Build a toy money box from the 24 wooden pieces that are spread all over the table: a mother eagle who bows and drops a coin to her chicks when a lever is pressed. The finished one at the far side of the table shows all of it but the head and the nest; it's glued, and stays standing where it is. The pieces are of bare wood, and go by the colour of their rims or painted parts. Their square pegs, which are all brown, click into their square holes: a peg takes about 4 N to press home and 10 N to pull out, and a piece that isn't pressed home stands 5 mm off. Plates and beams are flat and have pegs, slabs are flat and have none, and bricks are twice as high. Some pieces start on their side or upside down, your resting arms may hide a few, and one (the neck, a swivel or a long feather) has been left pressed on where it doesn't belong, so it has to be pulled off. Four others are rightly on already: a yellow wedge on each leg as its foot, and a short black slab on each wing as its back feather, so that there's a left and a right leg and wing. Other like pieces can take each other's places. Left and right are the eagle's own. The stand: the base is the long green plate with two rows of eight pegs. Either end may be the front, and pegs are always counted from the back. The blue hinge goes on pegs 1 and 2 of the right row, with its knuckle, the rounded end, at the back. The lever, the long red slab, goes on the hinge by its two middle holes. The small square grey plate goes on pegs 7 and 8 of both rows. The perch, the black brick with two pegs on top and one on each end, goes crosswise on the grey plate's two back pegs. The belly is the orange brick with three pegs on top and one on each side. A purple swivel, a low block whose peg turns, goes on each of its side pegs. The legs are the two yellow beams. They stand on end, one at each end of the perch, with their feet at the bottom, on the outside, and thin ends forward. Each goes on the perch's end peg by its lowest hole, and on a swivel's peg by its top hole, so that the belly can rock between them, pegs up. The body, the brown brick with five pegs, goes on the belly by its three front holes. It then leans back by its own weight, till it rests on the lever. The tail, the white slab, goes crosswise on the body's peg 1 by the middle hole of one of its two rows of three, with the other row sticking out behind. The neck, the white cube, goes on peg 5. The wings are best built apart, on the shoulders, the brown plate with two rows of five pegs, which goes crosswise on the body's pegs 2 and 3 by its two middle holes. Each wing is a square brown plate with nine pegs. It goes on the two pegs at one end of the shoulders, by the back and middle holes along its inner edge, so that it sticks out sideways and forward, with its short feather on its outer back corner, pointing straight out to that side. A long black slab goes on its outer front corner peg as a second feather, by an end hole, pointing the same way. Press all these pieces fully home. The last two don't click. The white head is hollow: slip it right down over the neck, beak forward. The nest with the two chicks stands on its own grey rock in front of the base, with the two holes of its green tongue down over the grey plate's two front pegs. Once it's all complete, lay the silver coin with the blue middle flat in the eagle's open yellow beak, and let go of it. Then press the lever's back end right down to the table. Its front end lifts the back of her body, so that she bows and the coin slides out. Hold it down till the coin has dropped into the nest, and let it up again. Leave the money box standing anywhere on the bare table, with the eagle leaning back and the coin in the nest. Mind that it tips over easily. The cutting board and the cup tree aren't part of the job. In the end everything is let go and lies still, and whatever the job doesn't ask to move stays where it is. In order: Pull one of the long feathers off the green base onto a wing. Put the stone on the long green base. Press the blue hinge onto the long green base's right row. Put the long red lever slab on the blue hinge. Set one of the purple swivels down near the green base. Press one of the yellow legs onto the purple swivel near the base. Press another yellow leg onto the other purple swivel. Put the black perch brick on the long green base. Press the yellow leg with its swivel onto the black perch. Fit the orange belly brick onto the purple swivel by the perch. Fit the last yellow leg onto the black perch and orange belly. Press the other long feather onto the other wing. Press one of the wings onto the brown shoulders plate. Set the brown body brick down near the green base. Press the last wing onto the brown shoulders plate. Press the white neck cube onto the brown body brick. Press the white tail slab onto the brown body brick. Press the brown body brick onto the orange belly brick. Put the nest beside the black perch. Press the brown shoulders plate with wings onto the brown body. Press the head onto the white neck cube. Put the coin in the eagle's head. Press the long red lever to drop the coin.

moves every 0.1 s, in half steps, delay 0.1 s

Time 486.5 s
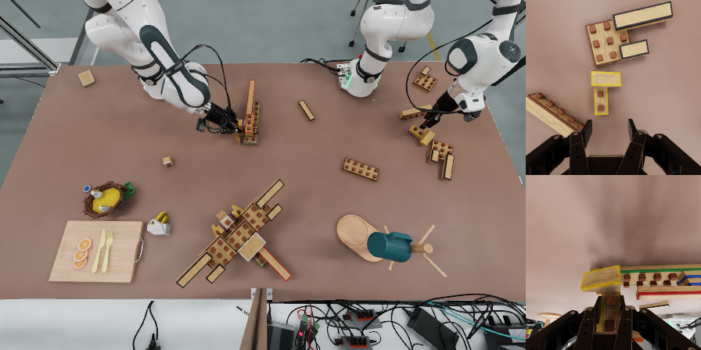C570 R475715386571570495508500600031e388571427 L679708385497600497443496418059e646566470

L555522491504496492500
L549520487502496492500
L547520488502498492500
L549518489502498492500
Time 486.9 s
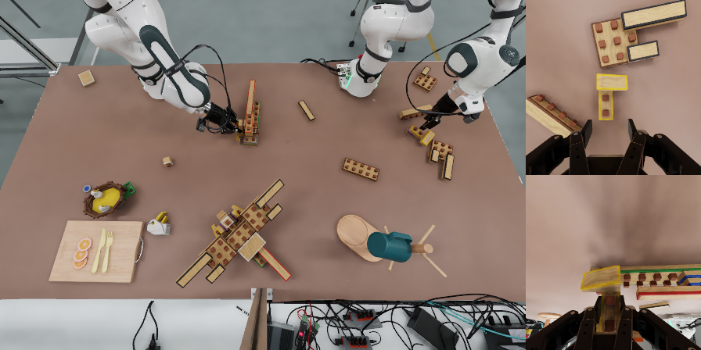C570 R475715386571570495508500600031e388571427 L681711386497600498444497417059e646565465

L549518490502498492500
L549518490502496492500
L547512488503498490500
L545508488503498490500
